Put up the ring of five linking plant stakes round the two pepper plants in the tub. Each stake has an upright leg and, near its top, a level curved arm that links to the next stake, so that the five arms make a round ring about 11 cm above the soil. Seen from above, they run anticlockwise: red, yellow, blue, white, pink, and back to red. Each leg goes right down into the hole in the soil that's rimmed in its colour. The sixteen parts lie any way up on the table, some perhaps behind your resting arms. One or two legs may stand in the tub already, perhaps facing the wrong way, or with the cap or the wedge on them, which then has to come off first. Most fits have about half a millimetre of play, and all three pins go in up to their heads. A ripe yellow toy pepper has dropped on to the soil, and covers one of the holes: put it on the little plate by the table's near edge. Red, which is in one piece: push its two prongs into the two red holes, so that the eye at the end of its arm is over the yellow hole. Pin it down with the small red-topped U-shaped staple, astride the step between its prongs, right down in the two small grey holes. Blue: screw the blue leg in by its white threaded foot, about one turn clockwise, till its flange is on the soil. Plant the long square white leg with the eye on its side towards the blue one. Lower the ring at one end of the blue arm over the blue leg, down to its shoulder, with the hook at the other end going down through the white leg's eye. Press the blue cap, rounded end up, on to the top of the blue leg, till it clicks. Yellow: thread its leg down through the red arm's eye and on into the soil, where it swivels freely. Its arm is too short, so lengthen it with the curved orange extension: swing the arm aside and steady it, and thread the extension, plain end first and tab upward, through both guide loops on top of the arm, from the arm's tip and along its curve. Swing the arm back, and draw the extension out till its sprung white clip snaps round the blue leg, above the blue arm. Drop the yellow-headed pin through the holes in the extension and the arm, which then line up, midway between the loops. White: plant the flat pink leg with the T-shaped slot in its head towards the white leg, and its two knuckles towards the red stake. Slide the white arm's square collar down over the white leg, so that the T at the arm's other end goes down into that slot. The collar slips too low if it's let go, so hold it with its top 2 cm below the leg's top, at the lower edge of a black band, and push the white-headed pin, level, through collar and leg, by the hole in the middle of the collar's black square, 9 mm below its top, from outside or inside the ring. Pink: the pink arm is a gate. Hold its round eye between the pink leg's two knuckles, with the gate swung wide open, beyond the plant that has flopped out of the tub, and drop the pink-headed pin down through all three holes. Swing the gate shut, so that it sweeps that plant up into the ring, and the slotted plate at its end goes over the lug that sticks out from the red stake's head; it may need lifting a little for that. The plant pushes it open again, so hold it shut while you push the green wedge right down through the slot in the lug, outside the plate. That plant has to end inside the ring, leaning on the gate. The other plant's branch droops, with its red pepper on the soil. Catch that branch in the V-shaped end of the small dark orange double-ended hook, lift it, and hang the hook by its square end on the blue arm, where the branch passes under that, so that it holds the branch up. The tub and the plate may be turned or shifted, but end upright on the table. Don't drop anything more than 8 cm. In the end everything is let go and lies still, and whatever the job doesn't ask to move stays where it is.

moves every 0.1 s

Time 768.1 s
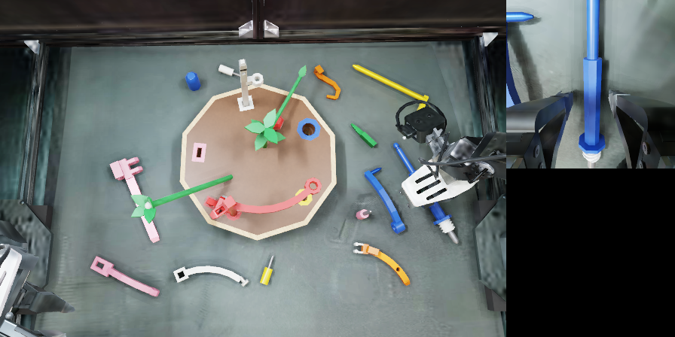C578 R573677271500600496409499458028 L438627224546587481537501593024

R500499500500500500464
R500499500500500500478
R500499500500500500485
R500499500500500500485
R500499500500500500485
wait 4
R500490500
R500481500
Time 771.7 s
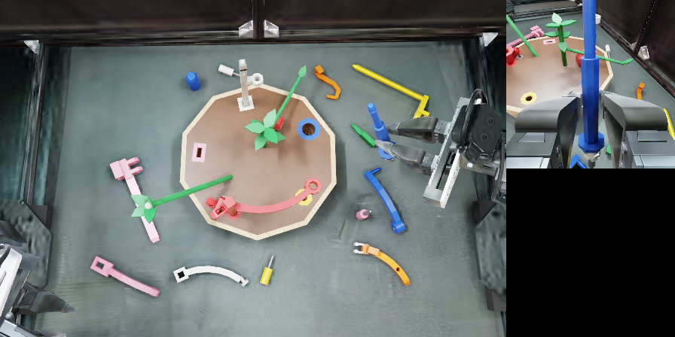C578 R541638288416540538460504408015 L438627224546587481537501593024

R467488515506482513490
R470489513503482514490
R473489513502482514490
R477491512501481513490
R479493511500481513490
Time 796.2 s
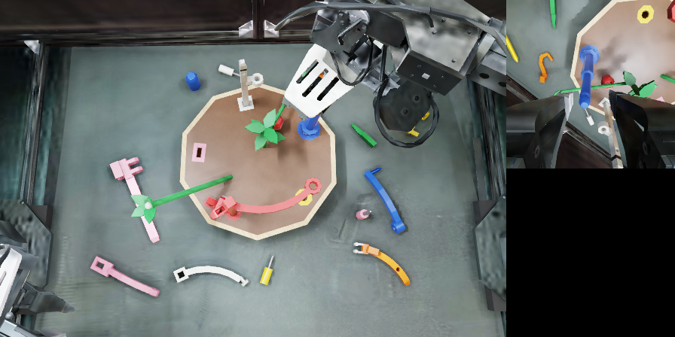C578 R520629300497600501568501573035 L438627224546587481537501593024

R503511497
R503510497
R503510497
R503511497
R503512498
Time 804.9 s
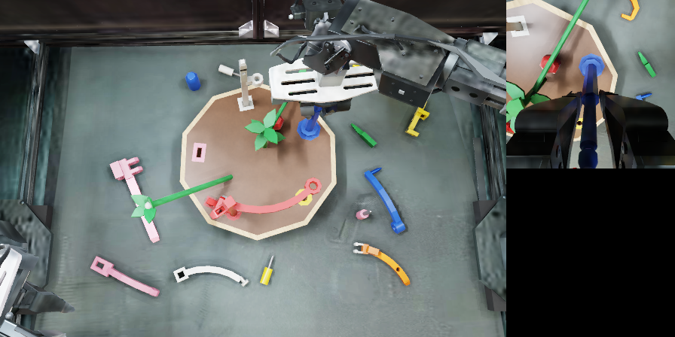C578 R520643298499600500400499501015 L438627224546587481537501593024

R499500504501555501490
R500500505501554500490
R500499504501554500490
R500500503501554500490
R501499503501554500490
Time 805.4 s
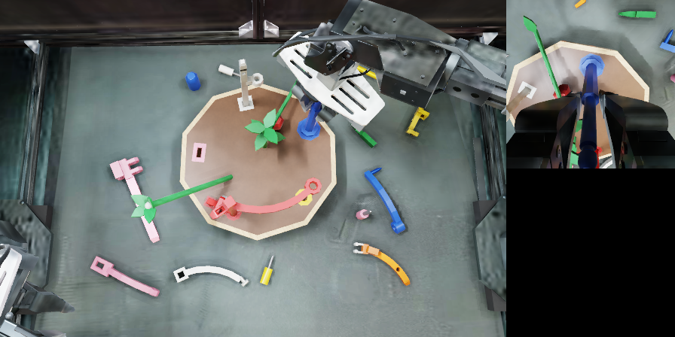C578 R520644299498600500437499577015 L438627224546587481537501593024

R501499503501554500490
R501499502501554500490
R501499501501554500490
R501499500500554500490
R501499501500554500490
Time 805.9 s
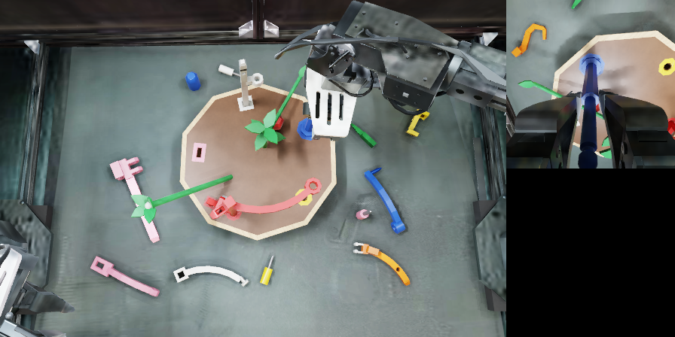C578 R520644300498600500519500598015 L438627224546587481537501593024

R501498501500533500490
R501498500500513500490
R501499500501503499490
R500498500
R500498500
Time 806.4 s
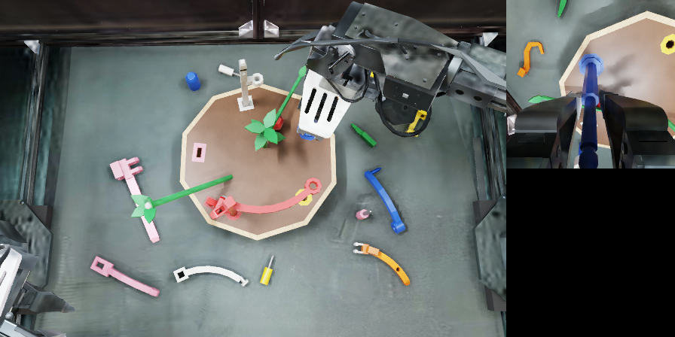C578 R521644300498600500538500592015 L438627224546587481537501593024

hold
R500498499
R500498500
hold
R500498500
R500498500
R500498500
R500499500500500500517
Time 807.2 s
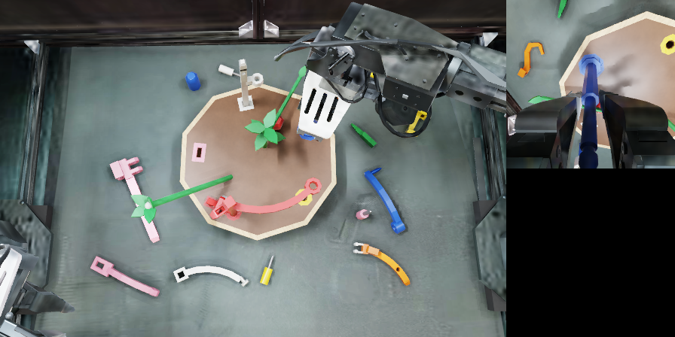C578 R521644300498600500539500592016 L438627224546587481537501593024

R500499500500500500517
R500498500500500500514
hold
R500498501
hold
R499498501
R499499501500478501500
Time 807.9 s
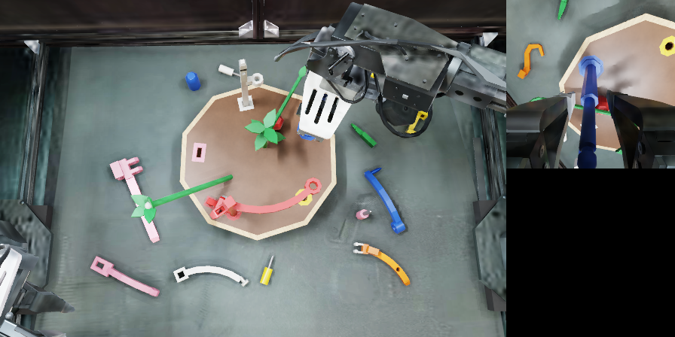C578 R521644299499600500535500594031 L438627224546587481537501593024

R499498501500455501500
R499498502500442501500
R499498501500440501500
R499498503501441501500
R499498505501441501500
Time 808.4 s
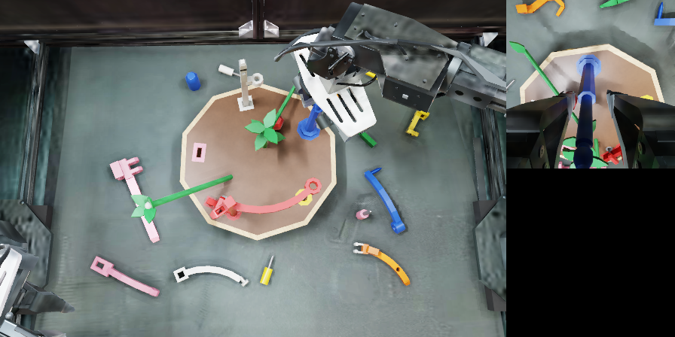C578 R521644298499600499447500585031 L438627224546587481537501593024

R498498505501441501500
R499499505501441501500
R499499506501440501500
R498500507500440501500
R498500507500441501500
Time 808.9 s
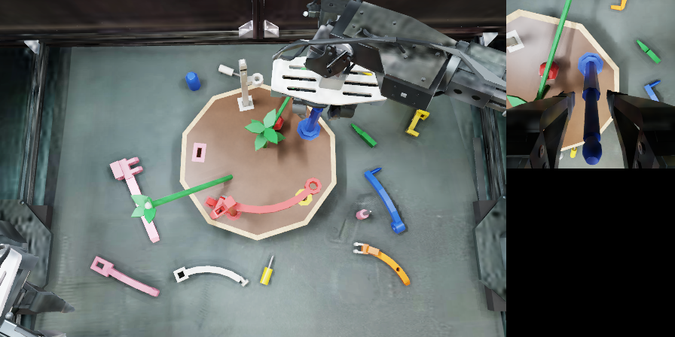C578 R521644297499600499400499503031 L438627224546587481537501593024

R498500507501441501500
R498500506501463501500
R497500506501485501500
R497500505
R496500505
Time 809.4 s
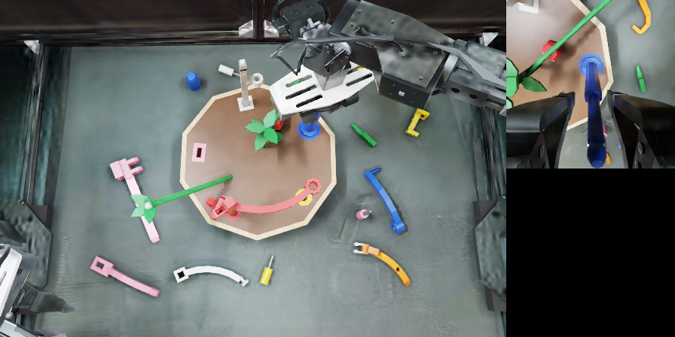C578 R521644297499600499407499462031 L438627224546587481537501593024

R497500506
R497500506
R496500505
R497500506
R497500505
R496500505
R497500506
R497500506
R497500506
R497500506
R497500506
R497500506
R496500505
R497500506
R497500506
R497500506
R497500506
R497500506
R498500505
R498500504
R498500504
R498500505501501501468
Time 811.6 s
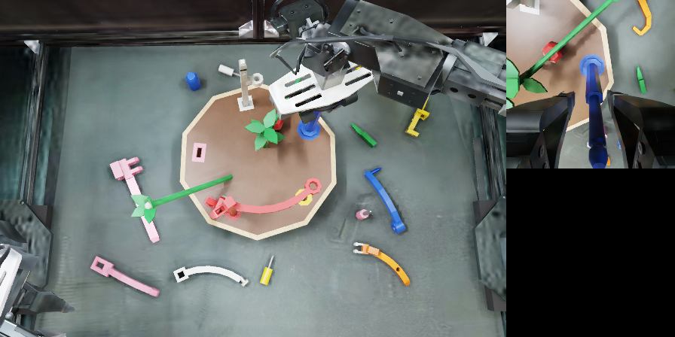C578 R521644298499600499408499462024 L438627224546587481537501593024

R498499504501500501468
R498500504501501501482
R498500504501501501485
R499499504501500501485
R498500504501500501485
R498500504
R498500504
R498500504
R499500504
R499500504
R499500504
R498500503
R499500503
R498500503
R499500503
R499500504
R498500503
R498499503
R498499503
R499499504
R499500504
R498499504
R498499503
R499500503
R498500503500516500490
R498500504501531500490
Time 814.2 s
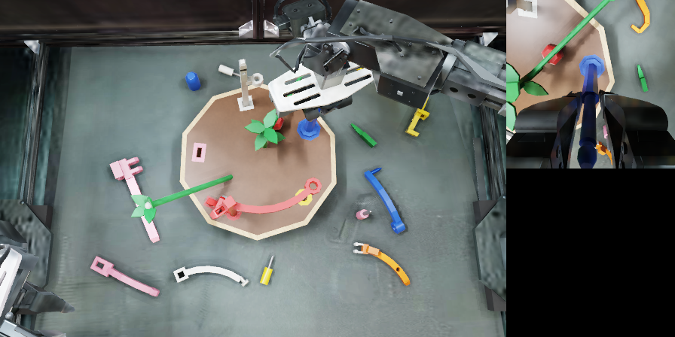C578 R520644298499600500404499472015 L438627224546587481537501593024

R499500503500540500490
R499500503501541501490
R500501503501541501490
R500500503501541501490
R500501503501541501490
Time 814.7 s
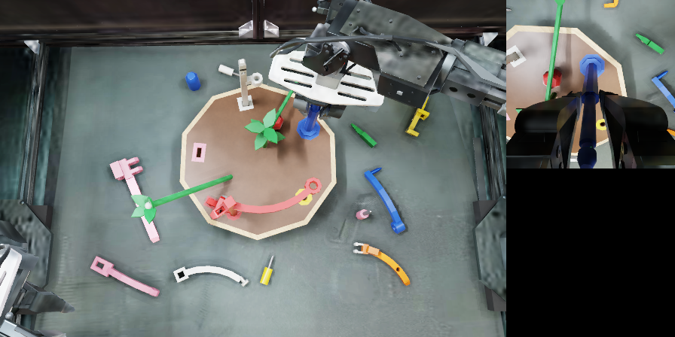C578 R520644298499600500406499535015 L438627224546587481537501593024

R501501502500541500490
R502501502500542500490
R502500502500542500490
R503501501500541500490
R503501500500541500490
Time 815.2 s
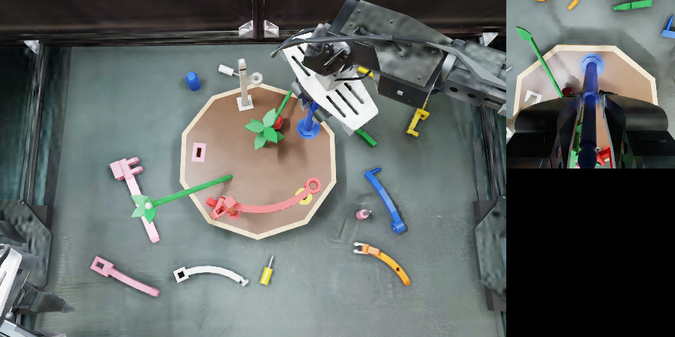C578 R519644299498600500447499585015 L438627224546587481537501593024

R504500501501542500490
R503501501501543500490
R503501501501543500490
R504501501500542500490
R505501501500542500490
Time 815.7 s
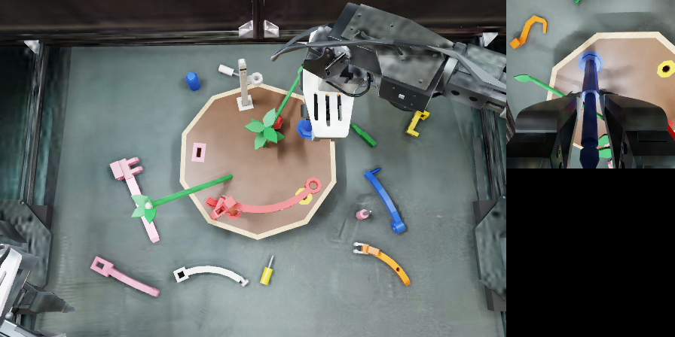C578 R519644300497600501510500599015 L438627224546587481537501593024

R506501500499541499485
R506501498499527499486
R507501498499512498486
R507501497499503498490
R507501497
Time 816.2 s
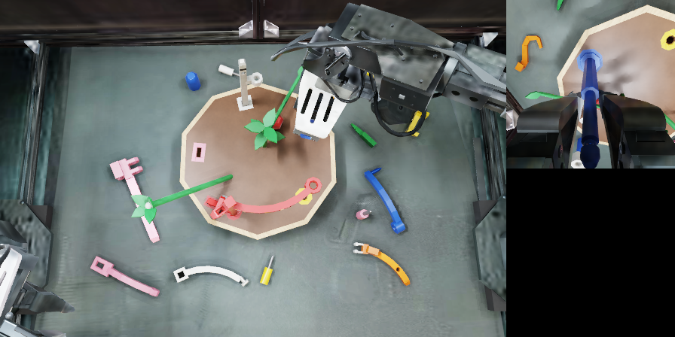C578 R519644300496600501537500593013 L438627224546587481537501593024

R507501497
R507501497
R507501497
R507501497499502498490
R507501497
R507501497
R507501497
R507500497
R507501497
R507501497
R507501497
R507501497
R507501497
R507501497
R507501497
R507501497
R507501497499501498523
R506501497499501498523
R505500498499500498518
R502499498
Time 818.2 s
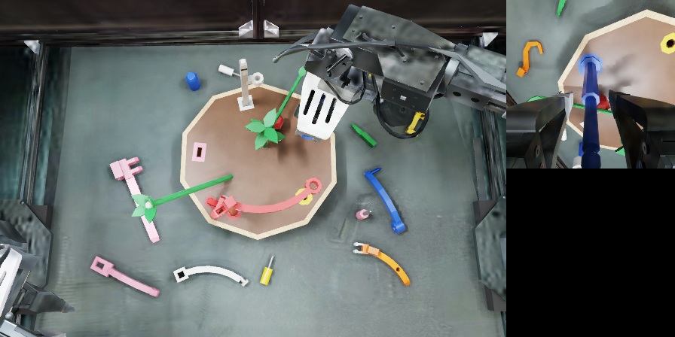C578 R520645300498600501539500592035 L438627224546587481537501593024

R501499499
R501499498
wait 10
R499491500
R499482500
R498474501
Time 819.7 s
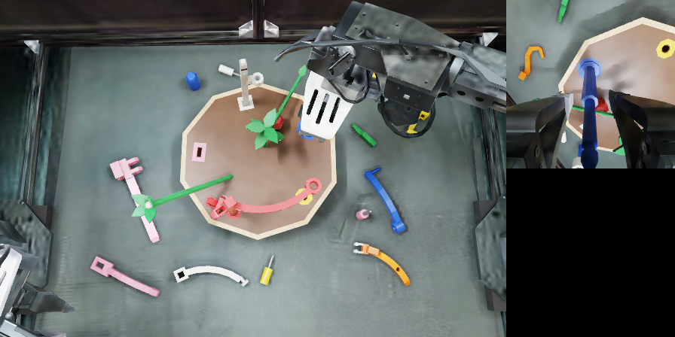C578 R522642299500600500539500592035 L438627224546587481537501593024

R497470502
R496469503
R496470503
R496470502
R497469503
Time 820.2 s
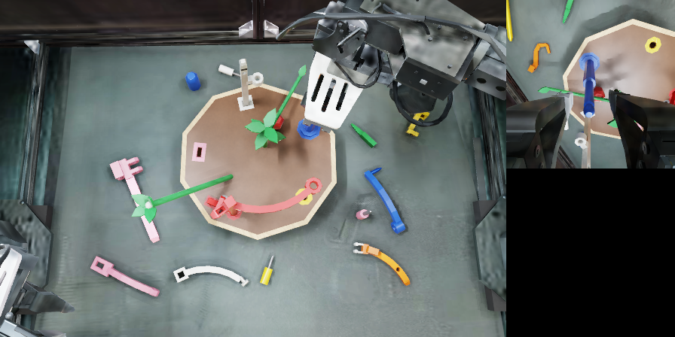C578 R522631299500600500538500592035 L438627224546587481537501593024

R497469502
R496470503
R497470500503497504500
R497470498505494507500
R498476493507488507500
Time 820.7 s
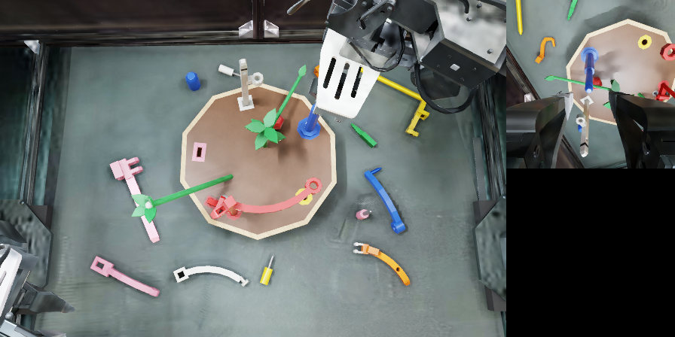C578 R522619298496600502534499594035 L438627224546587481537501593024

R499483488507483506500
R501493484507479504500
R502499482507478502500
R503504483506479501500
R504506483506479500500
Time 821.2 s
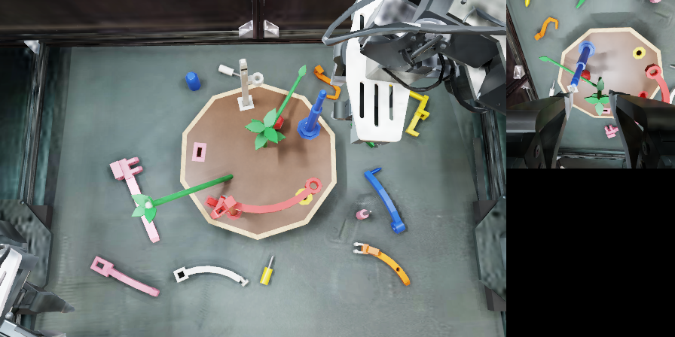C578 R524616292488599510504491599035 L438627224546587481537501593024

R505508483506478499500
R505509483506478499500
R506511484506479499500
R506512484506478499500
R506514485506478498494
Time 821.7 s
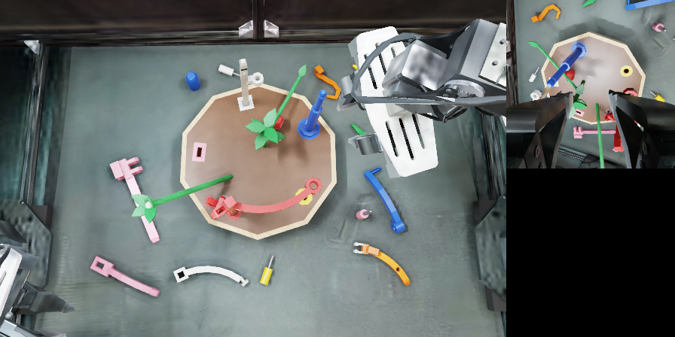C578 R528619285485598514471482594034 L438627224546587481537501593024

R507515485506478498494
R508516485506478498500
R508516485506479497500
R508517485506478497500
R508518486506478497500
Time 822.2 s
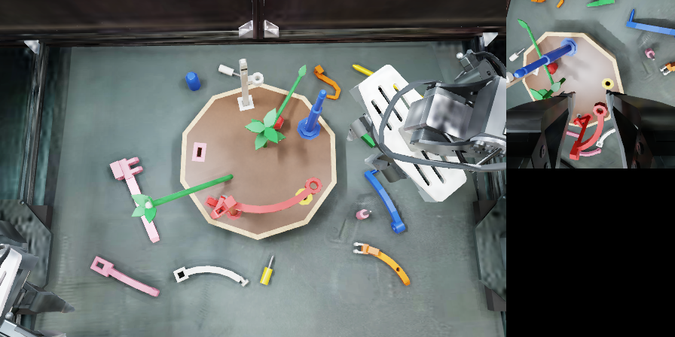C578 R532624278482597518442475578029 L438627224546587481537501593024

R509519487506478497500
R509519486506478497500
R510520487506478496500
R510520487506478496500
R510521487506478496500
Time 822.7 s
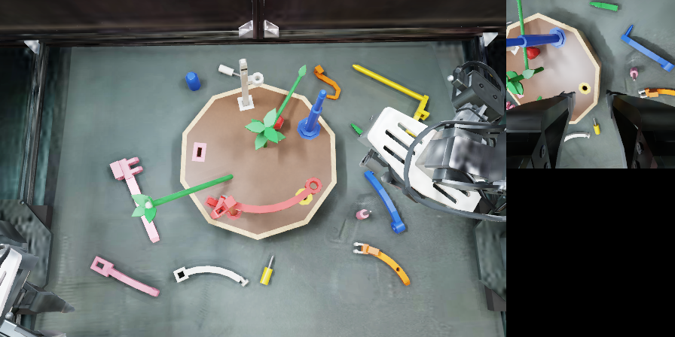C578 R538630273479596520420472552029 L438627224546587481537501593024

R510521487506478496500
R511522488506478496500
R511523488506478496500
R512524489506478495500
R512524489506478495500
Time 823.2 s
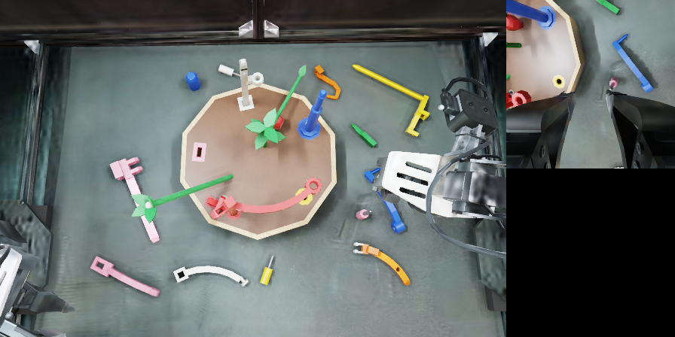C578 R544638267476595521406472521029 L438627224546587481537501593024

R512525489506478494500
R512526490506478494500
R513527490506478494500
R513527491506478494500
R513528490505478493500
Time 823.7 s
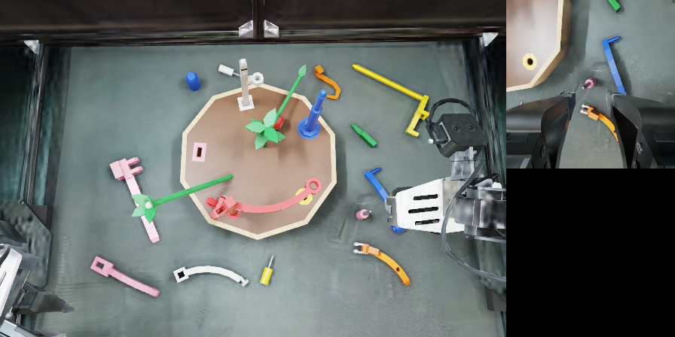C578 R551647263476594522403478488029 L438627224546587481537501593024

R514529490505478492500
R513529492504480492500
R511526494503483492500
R508522495502486493500
R506518497501491494500
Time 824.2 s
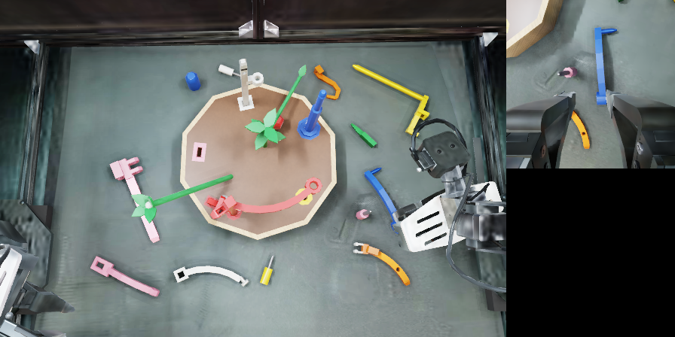C578 R556656260478595522408487463029 L438627224546587481537501593024

R504517498501494494500
R503517499501495493500
R503517499500495493500
R502516498500496493500
R502515499500497494500
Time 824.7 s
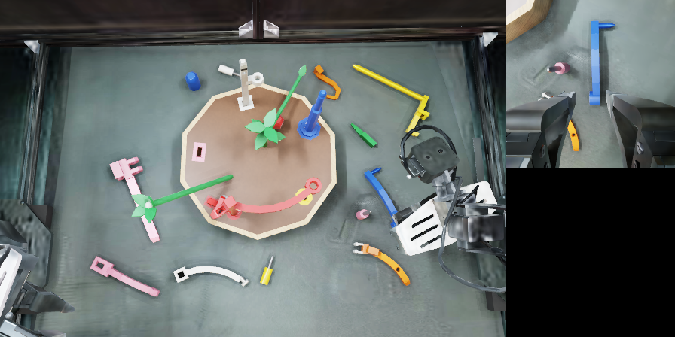C578 R557660260482596521409492459029 L438627224546587481537501593024

R502515499500497493500
R502514499500496494500
R501511499500497496500
R500508499500498497500
R501507499500499497500
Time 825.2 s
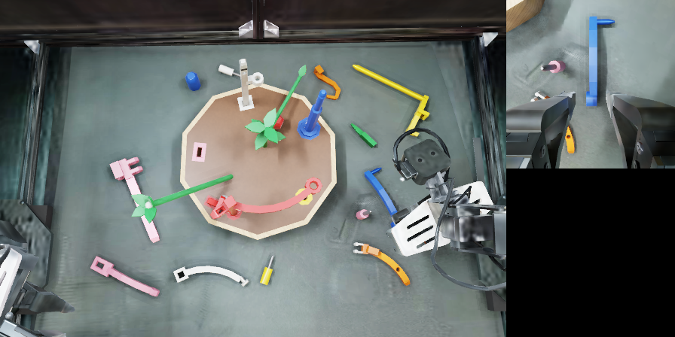C578 R558662260485597521410495457029 L438627224546587481537501593024

R500507499500499497500
R500507499500499497500
R501507499500499497500
R500506499
R500506499
R500506499
R500506499
R500506499
R499506499
R499506499
R500506499
R500506499
R500506499
R500506499
R500506499
R500506499
R499504499
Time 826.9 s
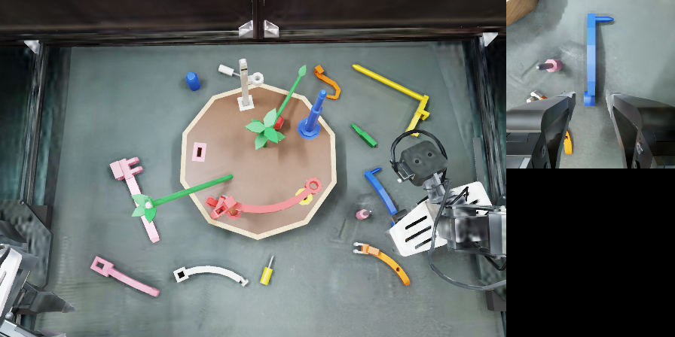C578 R558664260487597521410498456029 L438627224546587481537501593024

R499502499
hold
hold
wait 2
R498503501
R498505502
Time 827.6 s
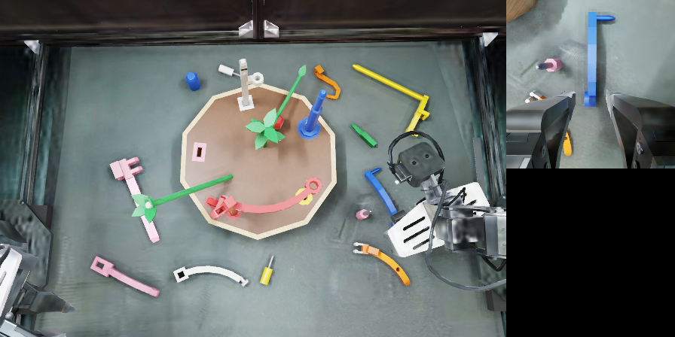C578 R558664260488597521410498456029 L438627224546587481537501593024

R499508502
R500508502
R501506502
R503507503
R503509503
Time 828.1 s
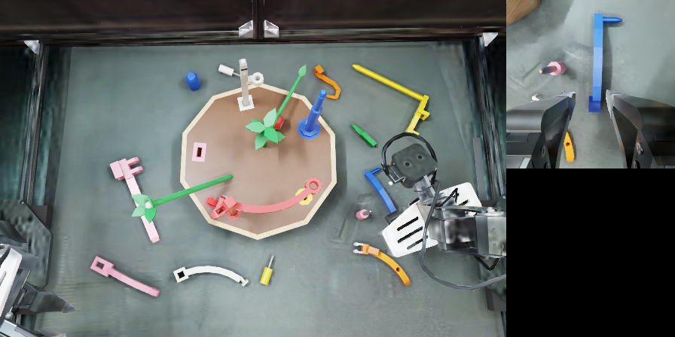C578 R556667260486597521411497455029 L438627224546587481537501593024

R503510503
R504510503
R504508503
R504507502
R504507503
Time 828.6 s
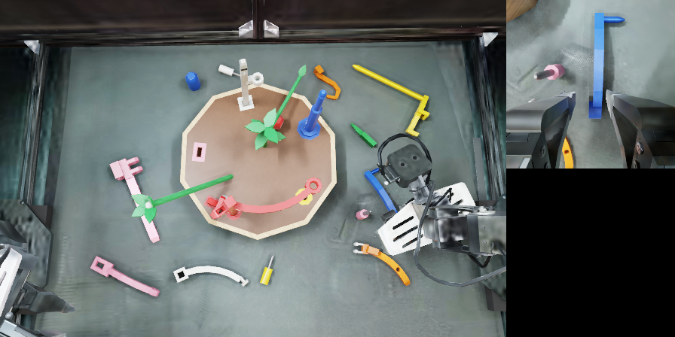C578 R556670261486597521411497455029 L438627224546587481537501593024

R504507503
R505507503
R505507503
R504508503
R504508502
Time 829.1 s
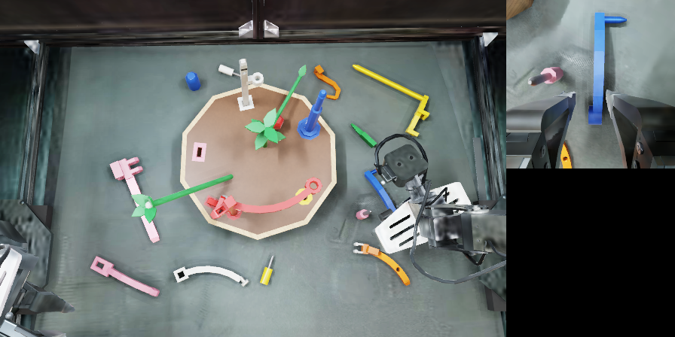C578 R555672261486597521411497455029 L438627224546587481537501593024

R505508502
R505505502
R505504502
R505503502
R505502502
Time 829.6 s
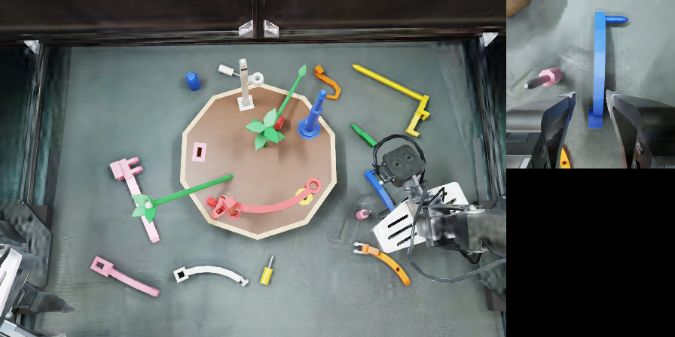C578 R555673262487597521411497455029 L438627224546587481537501593024

R505502501
R505502501
R506502501
R505502501
R505502501
R505502501
R505501501
R505502501
R503501501
R503501501
R504501501
R503501501
R503501501
R503501501
R503501501
R503501501
R503500501
R503501501
R503501501
R503500501
R503501501
R503501501
R503501501
R503500501
R503501501
R502500501
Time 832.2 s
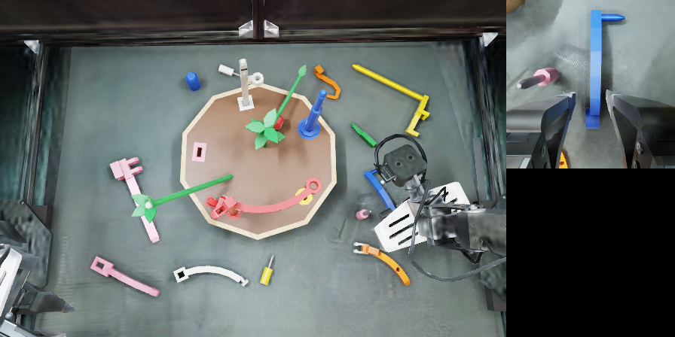C578 R556674262487597521411498455029 L438627224546587481537501593024

hold
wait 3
R501500500500500500470
R501500500500500500470
R501500500500500500484
R500500500500500500491
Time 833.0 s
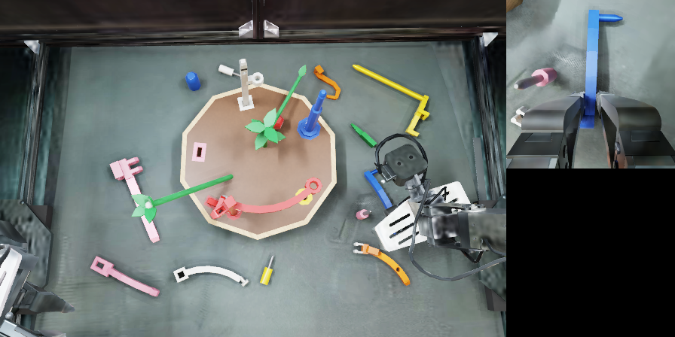C578 R556674262488597521410498456009 L438627224546587481537501593024

R500500500500500500491
R500500500500500500491
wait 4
R501491500
R501482499
R500475498
R496473498
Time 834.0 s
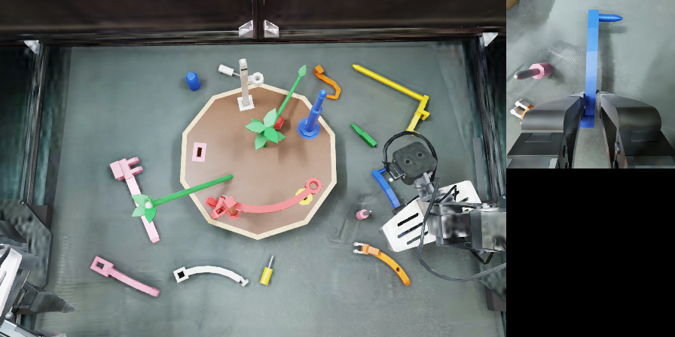C578 R559669262490597521410500457009 L438627224546587481537501593024

R493466500
R490459502
R485450507497498506491
R481443511494497510491
R478441517490497514491
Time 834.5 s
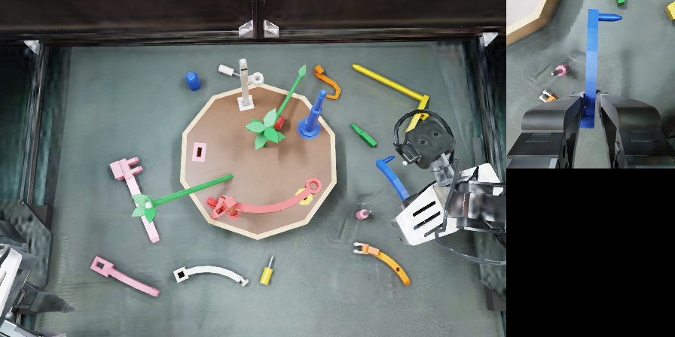C578 R556651264484598515412493453009 L438627224546587481537501593024

R476442518487497517491
R474444520486496519491
R474445520486496519491
R472446520486496519491
R472449520486496519491
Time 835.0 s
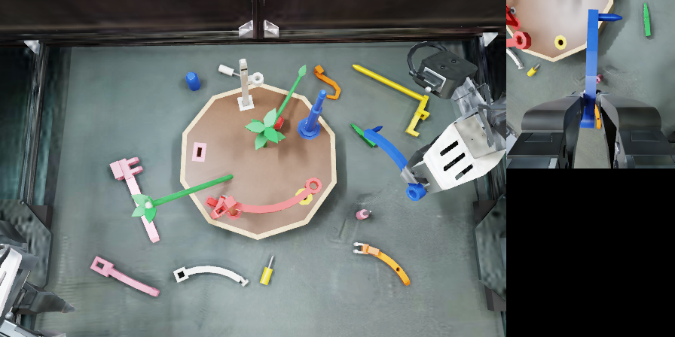C578 R548630272462592493421463451009 L438627224546587481537501593024

R472454521486495519491
R473457521486495519491
R474462520485495519491
R475465520486495519491
R475469520486494520491
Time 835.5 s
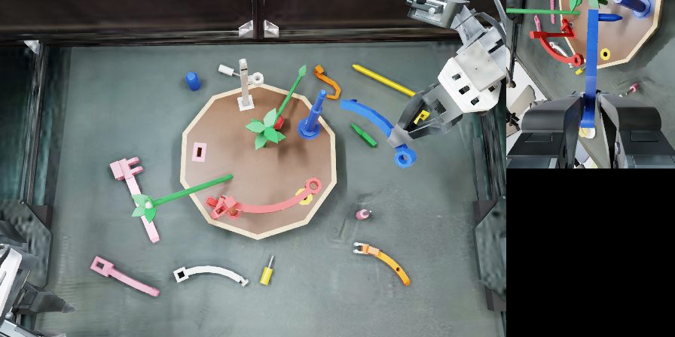C578 R539616280443576470437436457009 L438627224546587481537501593024

R475471520487494520491
R476476521487494520491
R477478521487495519491
R477482521487495520491
R477485521487494520491
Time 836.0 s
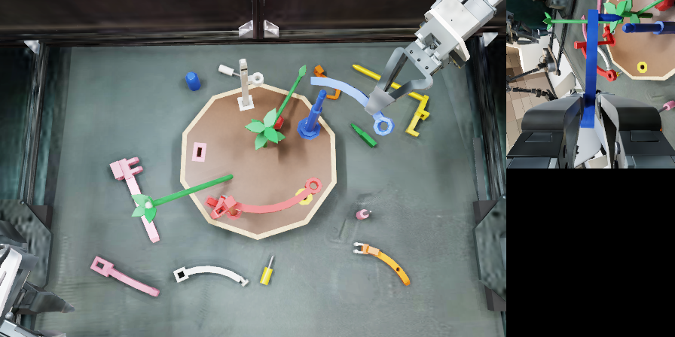C578 R530611288430552450458414470009 L438627224546587481537501593024

R476489523487494520491
R476492523487494520491
R477495523487495520491
R478496522487495520491
R481498521488495520491
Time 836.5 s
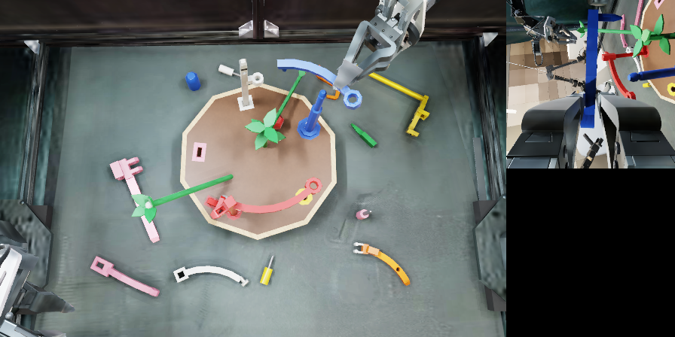C578 R522613296426521436482402490009 L438627224546587481537501593024

R483498518490495519491
R488496514494497515491
R490496509497498511491
R492497506500499508491
R493498504501499507491
